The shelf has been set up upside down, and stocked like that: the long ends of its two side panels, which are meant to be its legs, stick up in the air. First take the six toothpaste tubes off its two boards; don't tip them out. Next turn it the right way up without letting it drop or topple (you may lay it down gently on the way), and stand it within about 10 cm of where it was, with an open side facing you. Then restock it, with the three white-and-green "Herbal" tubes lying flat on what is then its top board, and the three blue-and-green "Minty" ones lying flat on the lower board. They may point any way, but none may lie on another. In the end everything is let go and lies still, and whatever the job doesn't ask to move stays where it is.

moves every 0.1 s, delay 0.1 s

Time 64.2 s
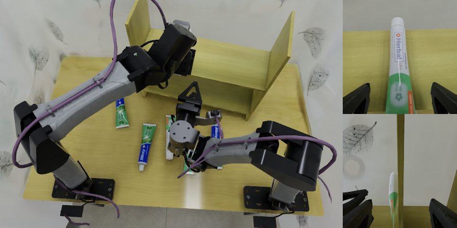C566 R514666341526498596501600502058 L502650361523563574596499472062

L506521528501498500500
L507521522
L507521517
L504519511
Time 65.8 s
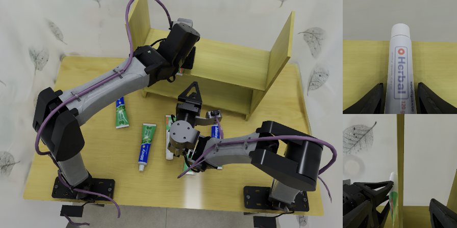C566 R514666341526498596501600502058 L506660374520561577597498476034

L498499495497502502494
L497485493497502502494
L496471491497502502494
L491463485499501501504
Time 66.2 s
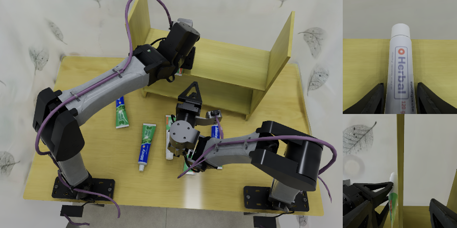C566 R514666341526498596501600502058 L505660373520562576597498476033

L485462479
L476475469
L469476463
L467479459
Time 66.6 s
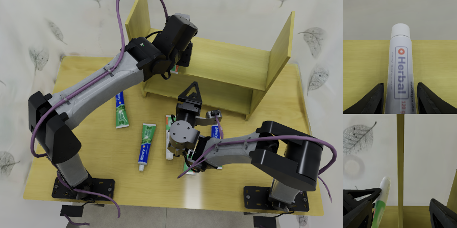C566 R514666341526498596501600502058 L501653369519564574597500475033

L470484458
L473491459503498499500
L475495459503497499500
L474498460504497499500
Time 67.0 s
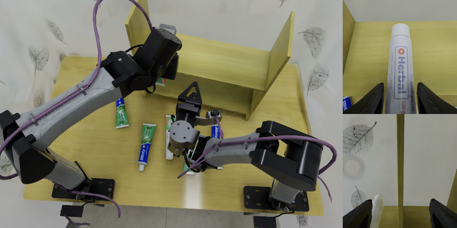C566 R514666341526498596501600502058 L493651356520564574597500474033

L472498462505496498500
L468500466505495498500
L468500469505495497500
L466504473505494497500
